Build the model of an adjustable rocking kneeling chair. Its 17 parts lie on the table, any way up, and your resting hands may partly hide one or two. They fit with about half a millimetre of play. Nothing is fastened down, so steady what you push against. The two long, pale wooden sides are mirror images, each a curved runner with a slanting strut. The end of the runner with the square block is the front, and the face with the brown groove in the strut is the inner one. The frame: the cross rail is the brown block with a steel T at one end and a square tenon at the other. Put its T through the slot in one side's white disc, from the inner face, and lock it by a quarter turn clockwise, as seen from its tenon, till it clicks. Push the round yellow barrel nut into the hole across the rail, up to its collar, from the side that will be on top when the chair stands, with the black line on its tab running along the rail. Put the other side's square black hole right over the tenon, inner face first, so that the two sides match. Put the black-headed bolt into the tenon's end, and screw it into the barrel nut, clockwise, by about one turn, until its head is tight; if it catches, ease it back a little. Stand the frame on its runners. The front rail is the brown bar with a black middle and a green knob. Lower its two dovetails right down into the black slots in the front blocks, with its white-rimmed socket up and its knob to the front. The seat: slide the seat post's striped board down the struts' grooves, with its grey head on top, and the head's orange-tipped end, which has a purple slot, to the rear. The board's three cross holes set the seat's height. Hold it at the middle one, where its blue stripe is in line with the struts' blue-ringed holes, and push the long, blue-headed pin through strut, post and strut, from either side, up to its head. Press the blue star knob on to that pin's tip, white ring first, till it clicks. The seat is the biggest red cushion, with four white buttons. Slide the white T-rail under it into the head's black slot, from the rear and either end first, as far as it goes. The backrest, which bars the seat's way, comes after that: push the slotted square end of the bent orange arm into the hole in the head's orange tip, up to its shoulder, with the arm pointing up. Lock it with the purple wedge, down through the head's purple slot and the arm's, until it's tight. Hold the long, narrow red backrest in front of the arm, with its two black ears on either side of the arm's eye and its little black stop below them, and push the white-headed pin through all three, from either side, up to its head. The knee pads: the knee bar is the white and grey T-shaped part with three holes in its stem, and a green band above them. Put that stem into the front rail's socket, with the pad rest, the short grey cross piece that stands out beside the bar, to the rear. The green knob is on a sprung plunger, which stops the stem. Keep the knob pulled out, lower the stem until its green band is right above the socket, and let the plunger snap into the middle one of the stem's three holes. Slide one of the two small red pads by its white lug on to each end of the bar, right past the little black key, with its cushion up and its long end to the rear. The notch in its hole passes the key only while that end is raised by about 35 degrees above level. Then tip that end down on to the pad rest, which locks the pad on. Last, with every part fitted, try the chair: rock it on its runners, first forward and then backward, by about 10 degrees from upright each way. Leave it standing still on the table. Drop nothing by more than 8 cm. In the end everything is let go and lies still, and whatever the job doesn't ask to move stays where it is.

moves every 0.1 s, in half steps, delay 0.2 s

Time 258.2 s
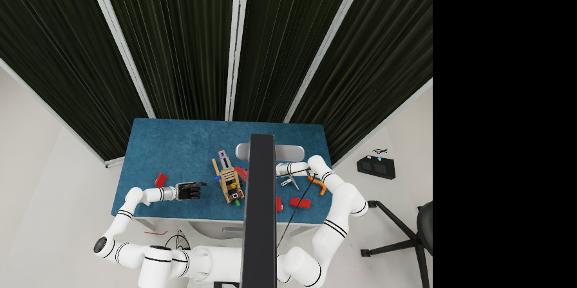C561 R538758347407480471467578552023e611687297 L487765334585449509546583532036e407734263

R469502475481504519490 L484530449491488478500
R463502470479502521490 L505506470493492484500
R456502466473504525490 L523484487497494488500
R450504458469504530490 L520486495500498494500
R452504458471504529490 L506498498
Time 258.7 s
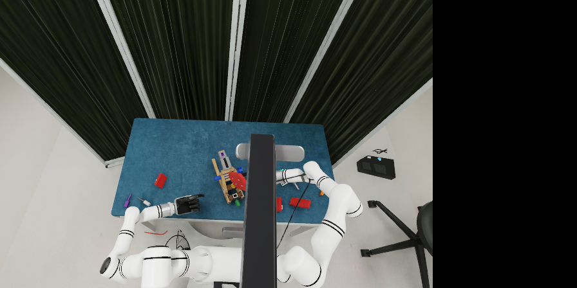C561 R529759340411459480454580539023e611696298 L486768324575436518556576533036e412741250

R452502460471504529490
R452502460469504528490
R450502458469502528490
R452502458471502529490
R456502464473504527490e493570484
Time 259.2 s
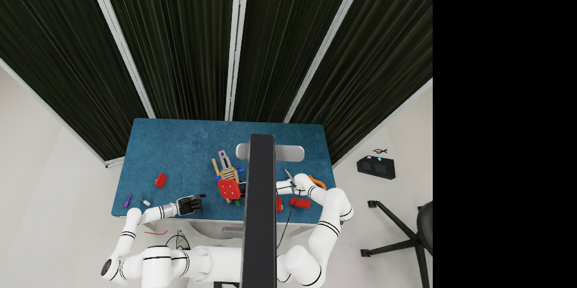C561 R518760330423436496437574521023e610710297 L487768324575436518557575533036e413742249

R463504472477504523490
R471502477483502519490
R483500487488502511490
R488498491490502508490
R485498489490502508490
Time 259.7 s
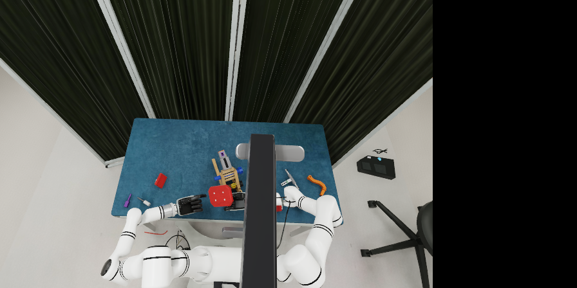C561 R510761324436424510425565511023e608723295 L487768324575436518557575533036e413742248

R483500487490500508490
R487500489492500508490
R487500489492502508490
R487500489492502508490
R487500489490500506490
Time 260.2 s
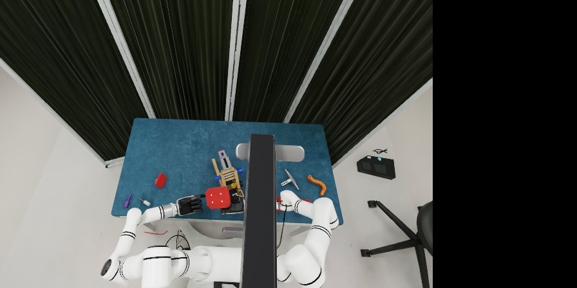C561 R506762321441421516421560508023e607727294 L487768324575436518557575533036e413742248

R494498492494500504490
hold
hold
hold
hold
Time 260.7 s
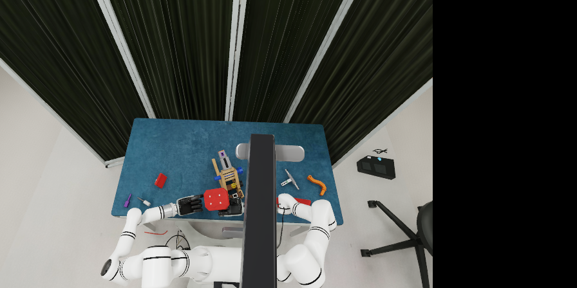C561 R505762320444420519419558506023e606730293 L487768324575436518557575533036e412741249

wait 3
L514488505498500500500
L528476509496500500500
L534470508
L532474508
L518486505
L506496500
L500502500500500502467
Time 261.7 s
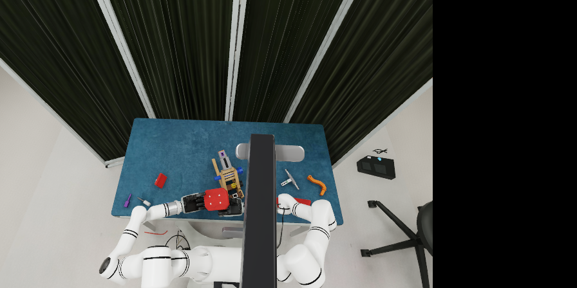C561 R505762320444420519419558506023e606730293 L494762326575436519557576532036e411740250

L500500500500500500467
L500500500500500500489
L500500500500500500489
L500500500500500500489
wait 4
R500500500500500500529
R500500500500500500529
R500500500500500500518
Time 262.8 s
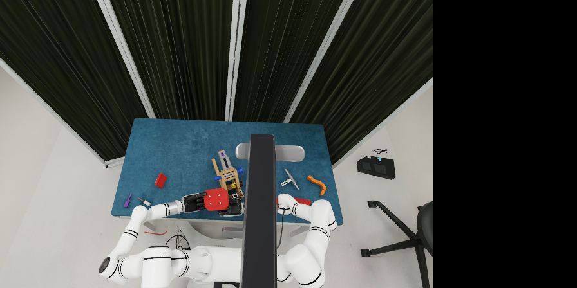C561 R505762320444420519419558506023e606730293 L494762326575437519556576532016e411740250

R498502502500500500505
hold
hold
hold
hold
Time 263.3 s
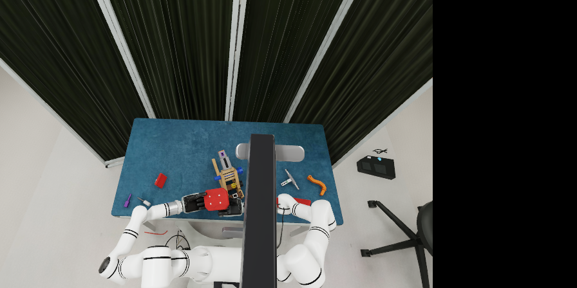C561 R505762320444419519419558505038e606731292 L494762326575437519556576532016e411740250

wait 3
R514520495
R528540491
R536550490502502492500
R534544492503504488500
R532534498509506478500
R528530503515510469500
